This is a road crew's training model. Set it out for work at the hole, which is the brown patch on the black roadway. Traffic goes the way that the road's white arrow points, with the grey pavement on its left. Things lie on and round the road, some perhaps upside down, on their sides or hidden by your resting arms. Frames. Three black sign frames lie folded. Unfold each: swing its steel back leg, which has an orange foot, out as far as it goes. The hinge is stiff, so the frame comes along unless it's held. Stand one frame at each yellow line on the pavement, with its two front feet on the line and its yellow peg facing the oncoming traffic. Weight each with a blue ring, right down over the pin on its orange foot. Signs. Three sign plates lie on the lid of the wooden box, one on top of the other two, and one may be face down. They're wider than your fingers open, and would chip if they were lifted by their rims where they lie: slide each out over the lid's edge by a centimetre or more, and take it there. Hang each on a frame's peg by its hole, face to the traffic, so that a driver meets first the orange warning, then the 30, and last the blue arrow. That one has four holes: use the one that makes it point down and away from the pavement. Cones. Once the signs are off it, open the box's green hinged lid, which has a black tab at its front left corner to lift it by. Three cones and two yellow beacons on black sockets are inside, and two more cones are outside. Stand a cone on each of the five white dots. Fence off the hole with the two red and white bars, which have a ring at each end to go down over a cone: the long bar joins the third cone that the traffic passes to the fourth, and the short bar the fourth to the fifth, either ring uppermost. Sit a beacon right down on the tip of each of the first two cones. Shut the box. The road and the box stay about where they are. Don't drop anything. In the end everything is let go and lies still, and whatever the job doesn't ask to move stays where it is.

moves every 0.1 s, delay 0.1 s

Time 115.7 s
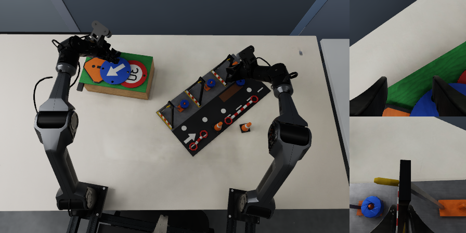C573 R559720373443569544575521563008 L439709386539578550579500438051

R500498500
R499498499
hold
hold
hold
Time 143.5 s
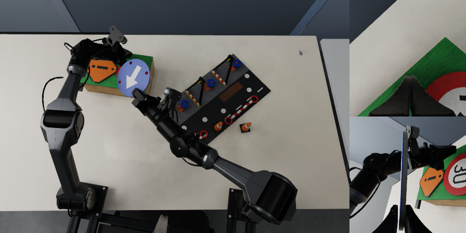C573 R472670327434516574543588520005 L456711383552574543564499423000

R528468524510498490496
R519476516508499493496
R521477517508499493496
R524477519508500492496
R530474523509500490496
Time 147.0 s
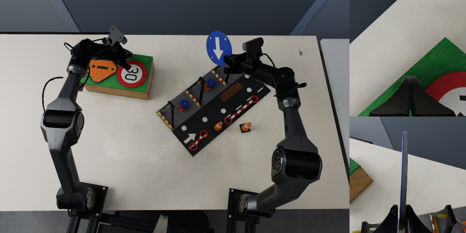C573 R548686366439551561579531553005 L456711383552574543564499423000

R506533491495494504496
R506539489494494505496
R504530491495495504496
R502527491495496505496
R501523491496497505496
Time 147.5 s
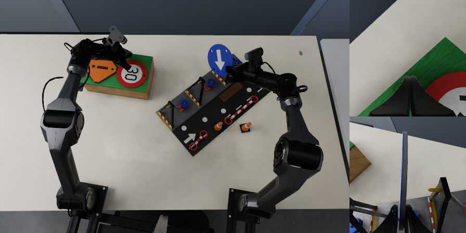C573 R553701363434554553575536556005 L456711383552574543564499423000

R500523491496497505496
R500521492496497505496
R499516493497498505496
R500512496497498504496
R501508499498499504496
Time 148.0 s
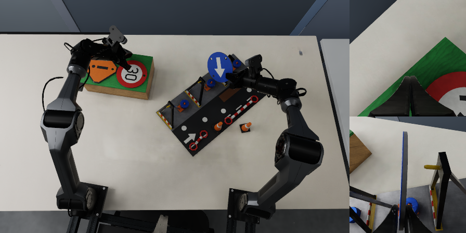C573 R555710360431554548572541557005 L456711383552574543564499423000

R501507501498499503496
R502505502499499503496
R502502503500499503496
R503502503
R501500503
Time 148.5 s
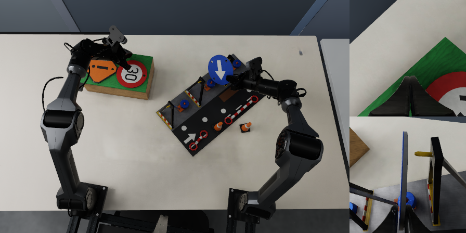C573 R557714360430554547571543556005 L456711383552574543564499423000

R499498502
R497496502
R497495502
R497495501
R497495501
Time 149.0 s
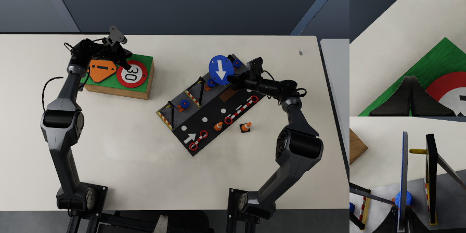C573 R557715361430554546571543556005 L456711383552574543564499423000

R498496501
R499497501
hold
hold
hold
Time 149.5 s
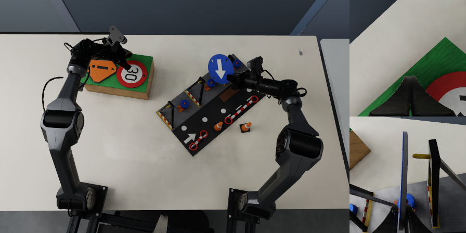C573 R557714361429552546569544557005 L456711383552574543564499423000

hold
L500507500
L500514501
L500513501
L501508501
L501503495500503501500
L502500490500507502500
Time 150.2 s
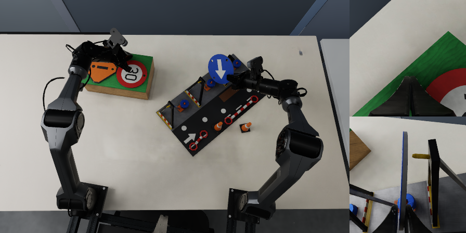C573 R557714361429552546569544557005 L456714382552574542564499424000

L503499486499511502500
L504498482499513502500
L505498479498514502500
L505499478498514502500
L504500479497513502500
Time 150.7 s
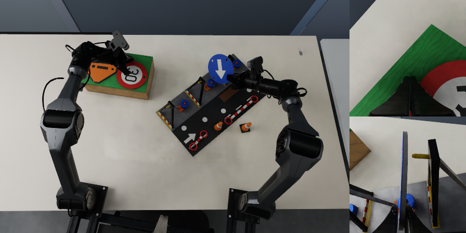C573 R557714361429552546569544557005 L457714378554576536554502416000

L503501480497512502500
L502501482497510501500
R499501500 L502502483497509502500
L501503484497509502500
R499502500500499501496 L501503484497509502500
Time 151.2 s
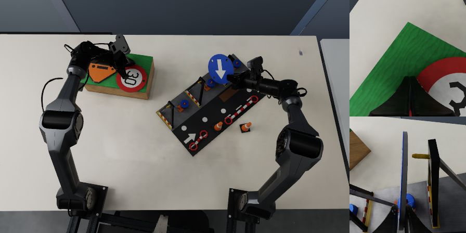C573 R557714361429552546569544557005 L459714373557577528543502410000

R498502500 L501503484497509502500
R498502500 L500503487497506501500
R499500500 L499503490498504501500
L498502493498503501500
L498503493498503501500
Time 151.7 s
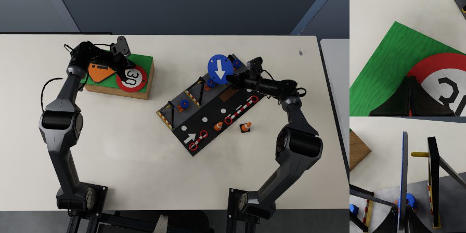C573 R556715361428552546569546556005 L460714371558578524537501407000

L498503494498502501500
L498502494498502501500
L498502494
L498502496
L498502498
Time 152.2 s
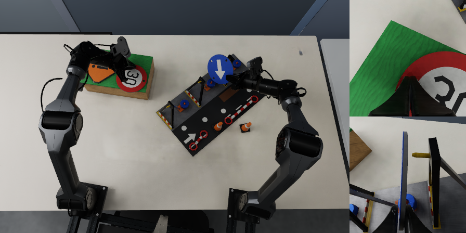C573 R556715361428552546569545557005 L460714370558578522535500406000

L498502499
L498502499
L499502500
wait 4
L499494500
L499487500
L497487509501496498500
L495488520503491496500
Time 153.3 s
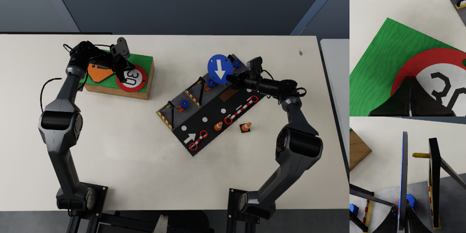C573 R556714361428552546569545557005 L459714368558579520534499406000

L494488529505488494500
L494489533505486492500
L498497527505490493500
L501507520505493495500
L503506514504496497500
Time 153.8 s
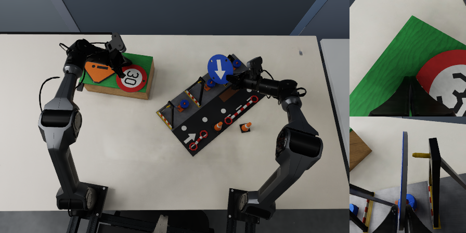C573 R556714361428552546569545557005 L456714374558577527545498411000

R501501500 L503504510504497498500
R502502501 L503501508503498498500
R503503502 L505501503501498501500
R504503503 L506501497499499504500
R505504503 L506501494497498506500
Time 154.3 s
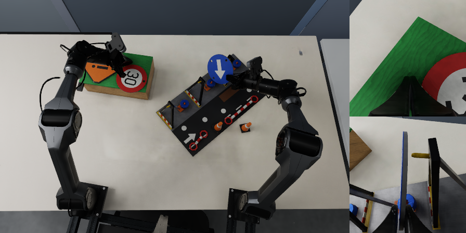C573 R556715361428552546568545558005 L456715376558576529546499411000

R506504503 L506501491496499508500
R507505505503500496496 L506502489496499508500
R508505506505501493496 L507502489496500507500
R508505506506501492496 L507502490496500505500
R509505507506501491496 L508502490496500504500
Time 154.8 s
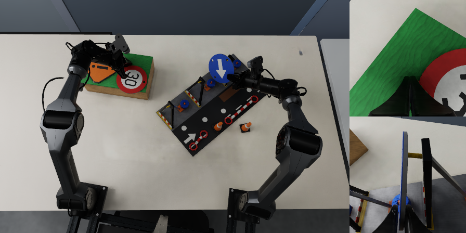C573 R558716363428552546569542559005 L455715374550582529548502412000

R508506506506501491496 L508502489496501504500
R509506505507502491496 L509502488496501504500
R507505504505502493496 L509501489496501503500
R503503502503501495496 L509501491496501501500
R501501500501501497496 L509501492497501500500
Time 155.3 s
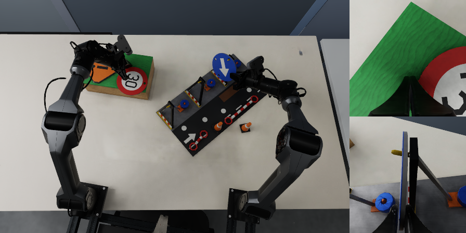C573 R562718366435555552573529562005 L455715372544586527548503412000

L509501494
L509501495
L509501495
L508501495
L506501496
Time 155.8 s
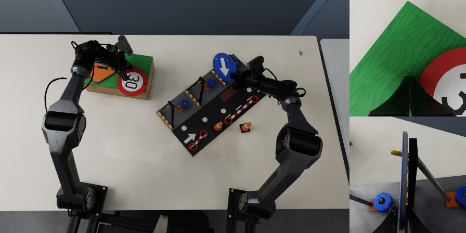C573 R562718366436556553574527562005 L456715371543586526548502412000

L504501498
L503501499
L503501500
L503501500
R500500500500500500524 L502501500
R500500500500500500524
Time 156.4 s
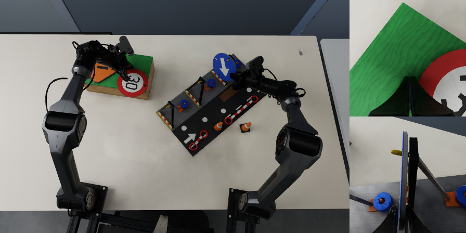C573 R562718365436556553574527561008 L457715370544587524547501412000

R500501500500500500516
hold
hold
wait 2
R508495494
R515489488
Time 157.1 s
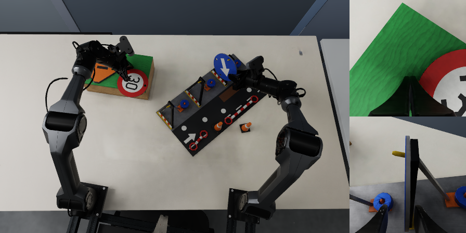C573 R562717365436556553574526562027 L457715370544587524547501412000

R514478485499500501500
R512469484498501502500
R498464488497502503500
R487462492496503504500
R482463495496503504500
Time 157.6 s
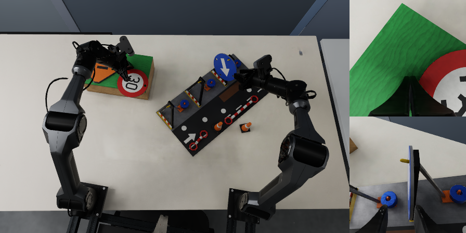C573 R565707361437556554575527560027 L457715370544587524547501412000

R474464500497503505500
R471464504499504505500
R470464506499505504500
R482474506500505502500
R482475508501506503500
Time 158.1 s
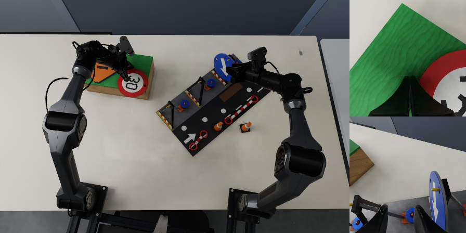C573 R553694361435554554575535556027 L457715370544587524547501412000

R477474510502506504500
R472470512502507505500
R478475509502505504500
R478475509502506504500
R475475509503506505500
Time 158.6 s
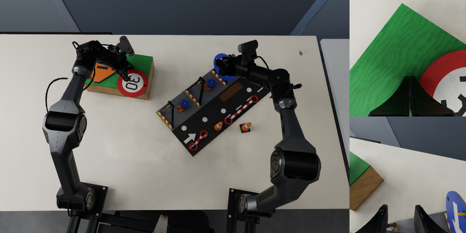C573 R543687363436550558577539551027 L457715370544587524547501412000

R469472510503507506500
R477476508503505505500
R476475508503506506500
R473474507503506507500
R468472508503507509500
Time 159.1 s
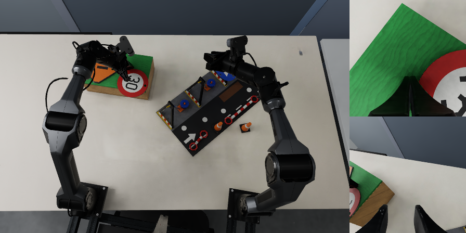C573 R530680365436545563577543547027 L457715370544587524547501412000

R476476506503505507500
R475477505503505508500
R471476505503506510500
R465473505503507512500
R474477504502506509500
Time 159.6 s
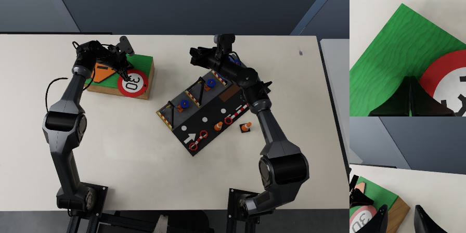C573 R517674366436538567575551543027 L457715370544587524547501412000

R474478503502506510500
R471479501501506511500
R466478501501507512500
R474482501501505510500
R474484500500506511500
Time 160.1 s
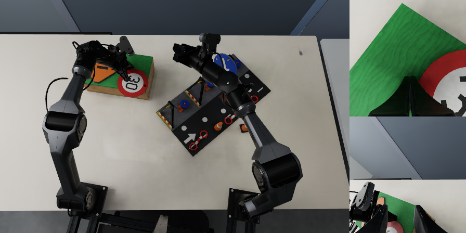C573 R503667365436529571570560539027 L457715370544587524547501412000

R470486498500506511500
R465485497499507514500
R473488498500505511500
R474490496500506511500
R471490494499507513500
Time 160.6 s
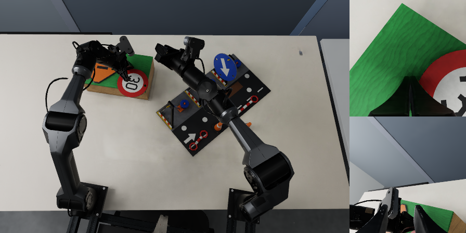C573 R489664362437521574563570534027 L457715370544587524547501412000

R466490492499508514500
R463494487497507516500
R464496486497508516500
R468497486497508516500
R469500484497508515500
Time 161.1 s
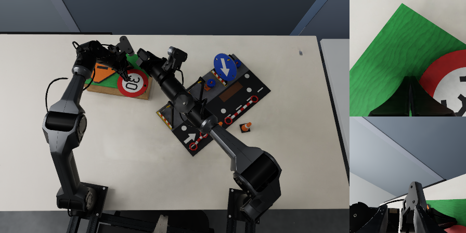C573 R474664356441513579551583524027 L457715370544587524547501412000

R470503482497508515500
R472504482497508515500
R475509481496509515500 L498492502501500497500
R477513480496510515500 L497484504503499495500
R479515479496510515500 L494478506504499493500
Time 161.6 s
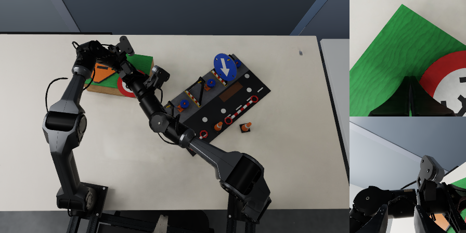C573 R461669346447508584537592514027 L458715370545586524548500412000

R483519479496510515500 L485475510505497493500
R486522479497510515500 L475472515507495493500
R488525479497511514500 L468470519508493493500
R494518487499508509500 L475473516508495496500
R497521489499508508500 L471476516508494497500
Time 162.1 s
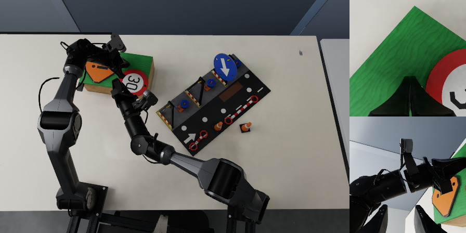C573 R453679335457505590521598504027 L452713372552581527551495414000

R499525489500508509500 L464479518508492497500
R501533487500510511500 L458479520508491496500
R500525489500507508500 L464479518508492497500
R502527493500506506500 L462479517509491498500
R506530496501506506500 L459478517509491498500
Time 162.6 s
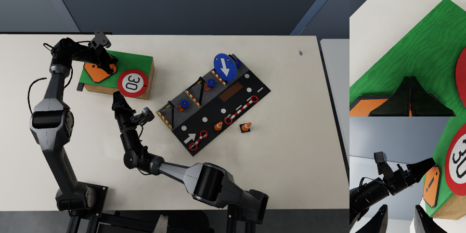C573 R452690330466504594510599500027 L440712376553578533559494419000

R510537497501508507500 L454479518510489498500
R507528499502506505500 L463481514508491499500
R507524501502504504500 L464481514508492499500
R508521504502503503500 L467483512507493500500
R509521505502503503500 L468483512507493500500
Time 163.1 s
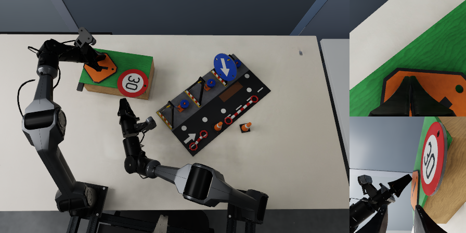C573 R456703329474503596504600498027 L429711380552575541566495425000

R509520505502503502500 L470481512507493501500
R507514505502503502500 L474480511508494501500
R507510506503502502500 L479481511507496502500
R506507506503502501500 L483484511506497503500
R506506507 L485486510505497503500
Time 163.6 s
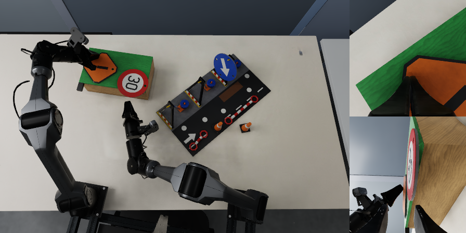C573 R458711329477502597500600498027 L421713382551574544570495429000

R506506507 L485486508504497503500
R506506507502501501500 L484486508504497503500
R506506506 L483487507503497504500
R506507506 L483489506503498504500
R505504506 L485488504503498503500
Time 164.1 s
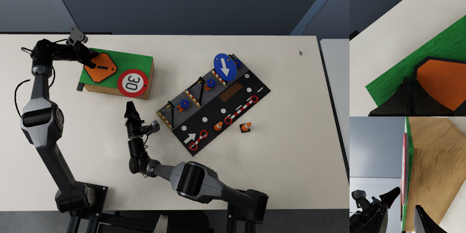C573 R460714330478502598499600498027 L420714384549574546571497429000

R504502505 L487487502503498503500
R503499504 L489484502503498502500
R503499504 L489484502503498502500
R503499504 L489484502503498502500
R503499504 L489483502504499503500
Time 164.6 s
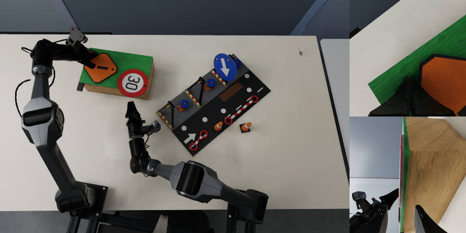C573 R460715331478502598499600498027 L418715385549575545571496430000

R502499503 L491485502504499502500
R501499502 L495486502503499502500
L498488502
L500492501
L501496500
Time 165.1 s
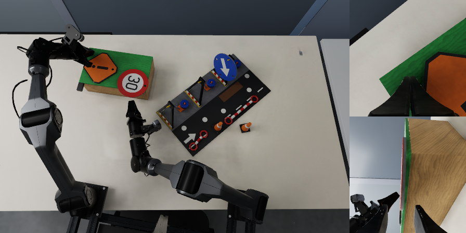C573 R461715332479500598499600500027 L416712385546575548572500431000

hold
hold
hold
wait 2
R498500509500501500518
R497500515500501500518
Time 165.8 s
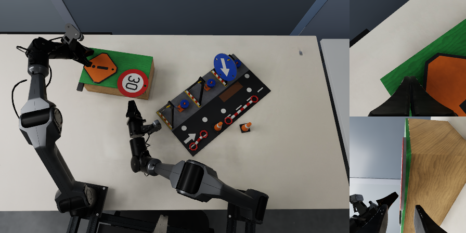C573 R461715332479500598499600500027 L416711385546575548572500431000

R495499519500501500509
R495499513
R493499510
R492499509
R492499509
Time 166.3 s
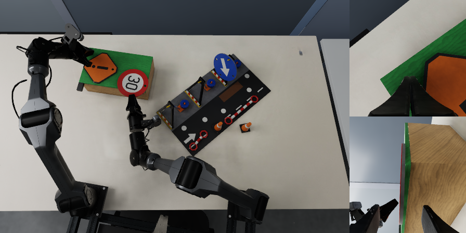C573 R461715338481499598499600500046 L416711385546575548572500431000

R493499509
R493499509
R493499509
R493499507
R494499504
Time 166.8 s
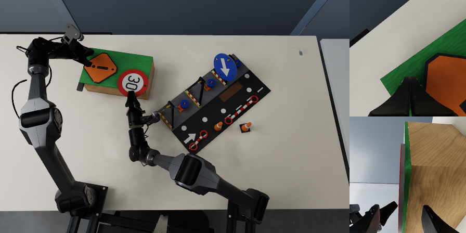C573 R460715342481500598499600500046 L416711385546575548572500431000

R494499502
R494498501
R494498500
R495498500
R495498500
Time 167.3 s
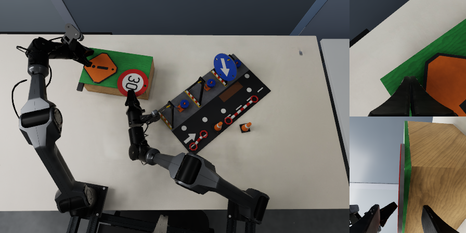C573 R460715342481500598499600500046 L416711385546575548572500431000

R496499500
R497499500
hold
hold
hold
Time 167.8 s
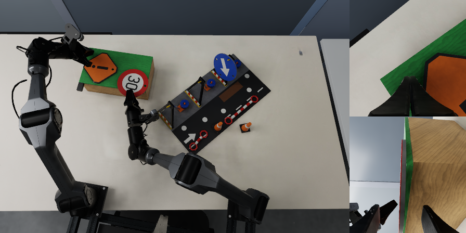C573 R459715342480500598499600500046 L416711385546575548572500431000

hold
R500500500500500500460
R500500500500500500460
R500500500500500500470
R500500500500500500490
hold
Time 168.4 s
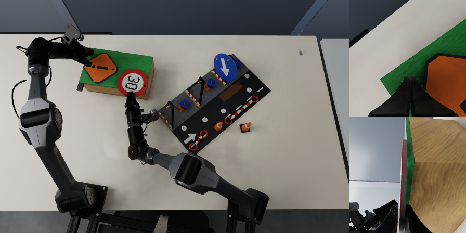C573 R458715342480500598499600500005 L416711385546575548572500431000

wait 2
R502486492
R503471485
R505452483
R506438483503499500496
R510431491505498499496
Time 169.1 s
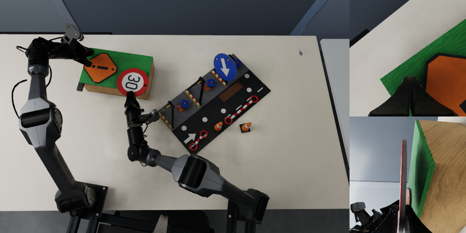C573 R460706340480501598500600499005 L416711385546575548572500431000

R515430499507498498496
R519432505510497497496
R523433510512497496496
R527434513515497494496
R529434513517496492496
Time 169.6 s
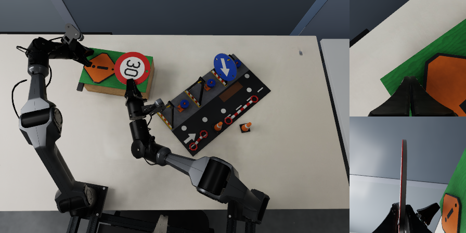C573 R465679341476490596502599510005 L416711385546575548572500431000

R531438512518495489496
R532442511519495488496
R532453509519494486496
R531461506518494484496
R529473503516493483496
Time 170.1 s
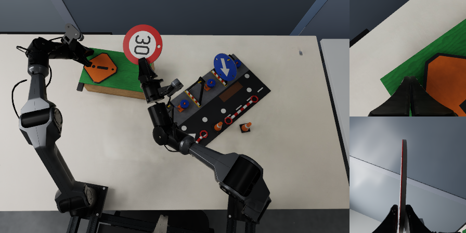C573 R478657348466473590516593534005 L416711385546575548572500431000

R526480501515493482496
R524491499512493481496
R524499498511493480496
R523510497508492480496
R523516496506492480496
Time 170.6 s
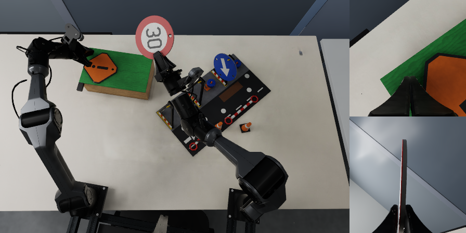C573 R488653350451470581534579550005 L416711385546575548572500431000

R523524493503492480496
R523528492501493480496
R516519493501495487496
R515521492499495488496
R517524491499495488496
